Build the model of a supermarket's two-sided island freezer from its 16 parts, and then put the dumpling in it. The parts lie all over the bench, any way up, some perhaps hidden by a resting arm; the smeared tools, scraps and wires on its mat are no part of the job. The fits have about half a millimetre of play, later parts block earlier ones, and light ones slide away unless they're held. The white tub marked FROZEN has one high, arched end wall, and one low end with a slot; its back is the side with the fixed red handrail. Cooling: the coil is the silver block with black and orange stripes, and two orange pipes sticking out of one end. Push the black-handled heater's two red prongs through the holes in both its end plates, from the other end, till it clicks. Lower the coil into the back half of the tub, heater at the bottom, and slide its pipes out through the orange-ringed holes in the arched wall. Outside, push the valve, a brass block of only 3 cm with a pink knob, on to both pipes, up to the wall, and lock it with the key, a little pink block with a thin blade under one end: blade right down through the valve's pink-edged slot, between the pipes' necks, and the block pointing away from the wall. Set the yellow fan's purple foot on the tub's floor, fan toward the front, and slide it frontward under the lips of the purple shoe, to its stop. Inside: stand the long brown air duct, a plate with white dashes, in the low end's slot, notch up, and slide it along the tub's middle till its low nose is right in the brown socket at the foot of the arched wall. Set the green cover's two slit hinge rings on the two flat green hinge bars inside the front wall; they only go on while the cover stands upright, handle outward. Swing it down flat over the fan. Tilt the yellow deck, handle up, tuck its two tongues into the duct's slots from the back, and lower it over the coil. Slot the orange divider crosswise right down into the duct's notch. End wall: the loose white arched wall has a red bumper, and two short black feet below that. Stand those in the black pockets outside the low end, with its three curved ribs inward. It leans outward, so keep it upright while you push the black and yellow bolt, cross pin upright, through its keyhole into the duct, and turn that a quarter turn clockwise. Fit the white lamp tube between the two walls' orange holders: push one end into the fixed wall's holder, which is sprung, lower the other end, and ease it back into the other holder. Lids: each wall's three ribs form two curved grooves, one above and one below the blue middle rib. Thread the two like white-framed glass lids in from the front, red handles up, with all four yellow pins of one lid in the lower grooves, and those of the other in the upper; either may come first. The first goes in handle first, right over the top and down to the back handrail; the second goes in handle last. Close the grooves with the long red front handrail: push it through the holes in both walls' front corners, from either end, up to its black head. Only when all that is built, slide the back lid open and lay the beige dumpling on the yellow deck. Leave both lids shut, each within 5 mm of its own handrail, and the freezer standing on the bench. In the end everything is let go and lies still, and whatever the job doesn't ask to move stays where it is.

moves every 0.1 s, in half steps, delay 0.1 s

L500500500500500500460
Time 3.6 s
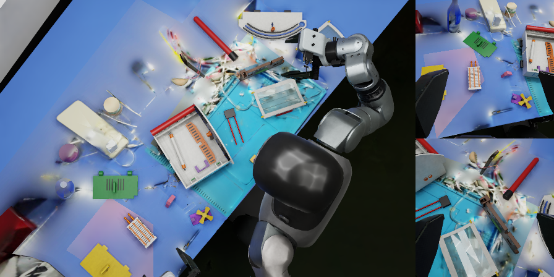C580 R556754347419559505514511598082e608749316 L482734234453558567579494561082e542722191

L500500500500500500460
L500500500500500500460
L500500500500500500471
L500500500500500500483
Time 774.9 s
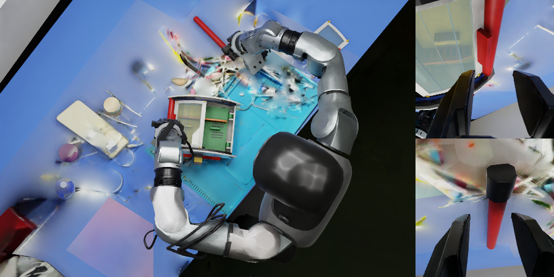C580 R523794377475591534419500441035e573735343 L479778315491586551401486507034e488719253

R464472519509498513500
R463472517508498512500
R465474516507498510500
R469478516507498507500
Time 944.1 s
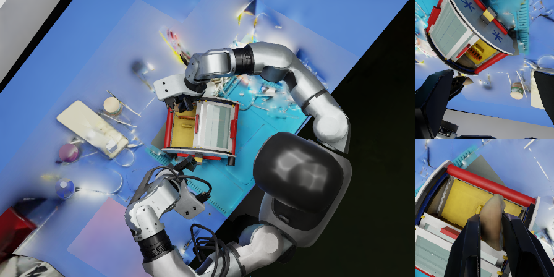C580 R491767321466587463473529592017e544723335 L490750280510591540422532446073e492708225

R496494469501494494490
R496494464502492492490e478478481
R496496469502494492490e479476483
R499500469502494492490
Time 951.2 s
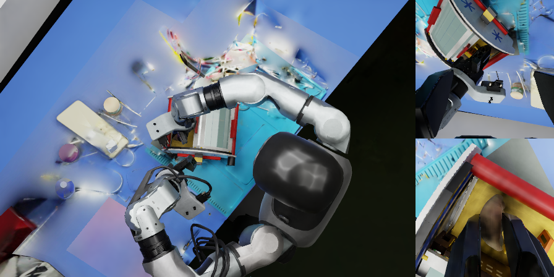C580 R491785306489594469467526591017e531724320 L490750280510591540422532446073e492708225

R504512499
R503508498
R503506498
R504506499
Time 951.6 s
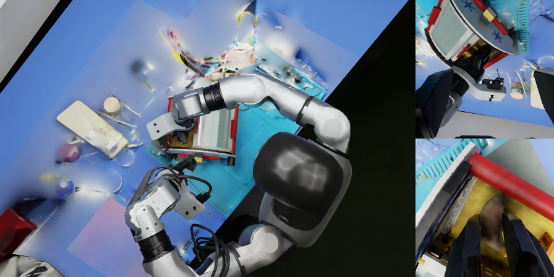C580 R491786306489594469467526591017e531725320 L490750280510591540422532446073e492708225

R504506499
R504504499
R506504498
R506506498
R504504499
R504504499
R504504499
R504504499
R504504499
R503504498
R504504499499502498519
R504504499499502498519
R503504498499500498514
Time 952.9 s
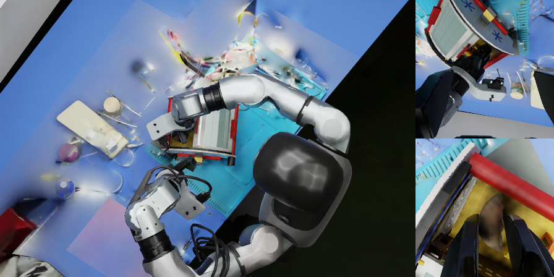C580 R491787306489594469467526591027e531725320 L490750280510591540422532446073e492708225

R503502498
R503504498
R503504498
R504504499
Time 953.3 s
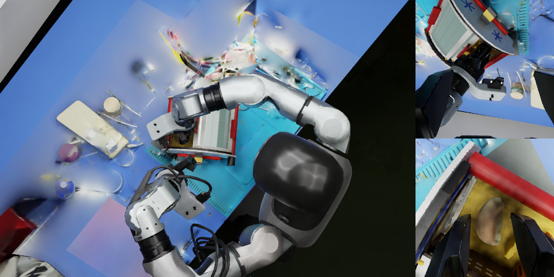C580 R491787306489594469467526591034e531725320 L490750280510591540422532446073e492708225

R502492499
R500478500
R500472500
R502468499
R502468496
R503472493
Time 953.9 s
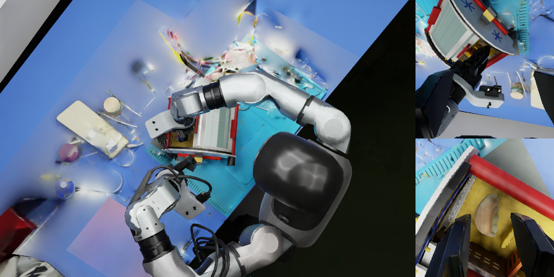C580 R490782307489595470467525591034e531722320 L490750280510591540422532446073e492708225

R503472493
R502470496
R502474496
R504472495
